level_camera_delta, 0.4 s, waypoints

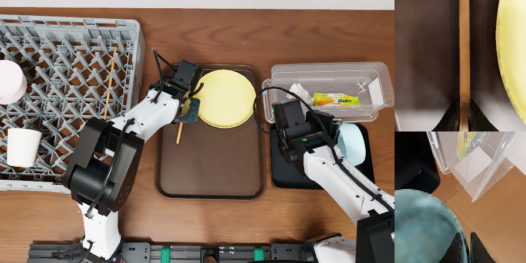R 347 761 284, 79 43 44, -4 -67 74, 6. L -39 876 368, 7 95 29, 98 -1 -19, 7. Camera 896, 0 94 33, 100 0 0

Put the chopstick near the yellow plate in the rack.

R499498489504504477494 L498487500500500501493
